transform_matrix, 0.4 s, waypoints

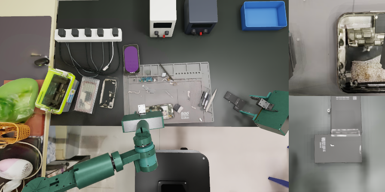R 482 -279 72, 27 39 -88, 82 -57 0, 71. L 446 169 35, 27 3 -96, 13 -99 1, 59. Camera 421 140 814, 13 3 -99, 1 -100 -3
right matrix: 0.502 0.823 0.266 0.482 0.726 -0.568 0.387 -0.279 0.470 -0.001 -0.883 0.072; gripper: 0.071
left matrix: 0.953 0.128 0.273 0.446 0.126 -0.992 0.028 0.169 0.274 0.008 -0.962 0.035; gripper: 0.059

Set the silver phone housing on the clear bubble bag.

right matrix: 0.505 0.823 0.261 0.478 0.726 -0.569 0.387 -0.280 0.466 -0.006 -0.885 0.069; gripper: 0.072
left matrix: 0.953 0.139 0.269 0.444 0.136 -0.990 0.031 0.168 0.270 0.007 -0.963 0.029; gripper: 0.019
